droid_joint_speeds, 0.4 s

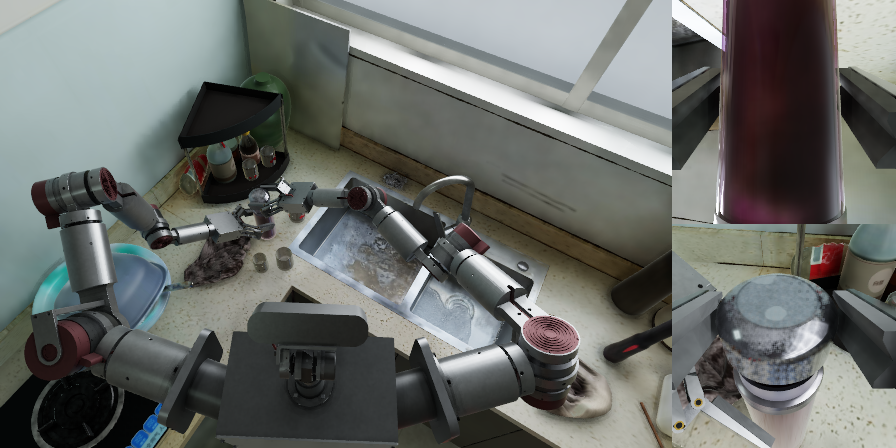R joints -25 100 60 -32 69 41 -50, 533 208 202, 30 84 -45, 94 -34 0, 61. L joints -30 57 98 -107 71 51 -9, 533 199 86, 56 -65 -51, 76 65 1, 60. Camera -192 -30 1200, 54 0 -84, 4 -100 2

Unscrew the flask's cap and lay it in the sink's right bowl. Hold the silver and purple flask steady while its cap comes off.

[0.06, -0.03, -0.19, -0.03, 0.11, -0.03, 0.13, 0.40, 0.00, 0.00, 0.00, 0.00, 0.00, 0.00, 0.00, 0.42]
